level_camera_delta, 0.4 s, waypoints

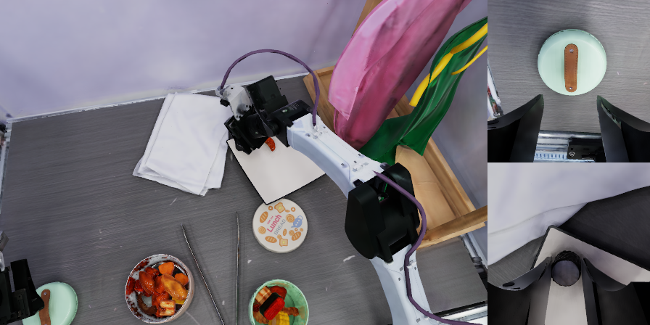R 0 732 412, -55 78 31, 58 8 81, 33. L -428 667 10, -7 96 28, 96 -1 27, 57. Camera 769, 0 90 43, 100 0 0

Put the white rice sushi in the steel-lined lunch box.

R501460498502502501467 L500500500500500500501
